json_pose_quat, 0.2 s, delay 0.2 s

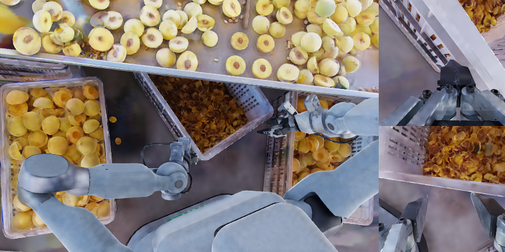R 227 -363 318, 22 50 -84, 39 -83 -39, 52. L 251 -96 224, 23 -44 -87, -43 -85 32, 0. Camera 210 131 1455, 10 -20 -97, -36 -92 16
{"right": {"position": [0.227, -0.363, 0.318], "rotation": [0.235, -0.944, -0.167, -0.158], "gripper": 0.052}, "left": {"position": [0.251, -0.096, 0.224], "rotation": [0.200, 0.947, -0.193, 0.164], "gripper": 0.000}}

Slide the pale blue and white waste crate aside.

{"left": {"position": [0.251, -0.097, 0.225], "rotation": [0.202, 0.946, -0.195, 0.162], "gripper": 0.001}}
